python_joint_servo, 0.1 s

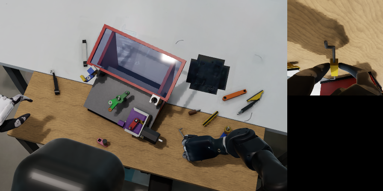R joints -75 -49 111 18 -88 -7 -61, 404 -170 31, 37 38 -85, -73 68 -1, 11, tips 1 93 167, 1 130 179, -12 97 120, -32 101 120, -51 103 119. L joints 4 29 46 -43 16 0 -49, 312 319 219, 54 -50 -67, 80 5 60, 36, tips -13 106 157, -14 164 162, 5 116 106, 20 117 104, 41 119 105. Camera -16 -147 1315, 39 13 -91, 31 -95 0
right.servo_j([-1.312, -0.847, 1.942, 0.307, -1.533, -0.129, -1.063])
right.gripper.move(0.011)
right.move_thumb(0.001, 0.093, 0.167)
right.move_index(0.001, 0.130, 0.179)
right.move_middle(-0.012, 0.097, 0.120)
right.move_ring(-0.032, 0.101, 0.120)
right.move_little(-0.051, 0.103, 0.119)
left.servo_j([0.068, 0.515, 0.797, -0.751, 0.279, 0.008, -0.847])
left.gripper.move(0.036)
left.move_thumb(-0.013, 0.106, 0.157)
left.move_index(-0.014, 0.164, 0.162)
left.move_middle(0.005, 0.116, 0.106)
left.move_ring(0.020, 0.117, 0.104)
left.move_little(0.041, 0.119, 0.105)

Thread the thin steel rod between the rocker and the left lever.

right.servo_j([-1.324, -0.924, 1.902, 0.131, -1.536, -0.046, -0.936])
right.gripper.move(0.000)
left.servo_j([0.062, 0.436, 0.760, -0.743, 0.336, -0.192, -0.757])
left.gripper.move(0.029)
left.move_index(-0.014, 0.162, 0.161)
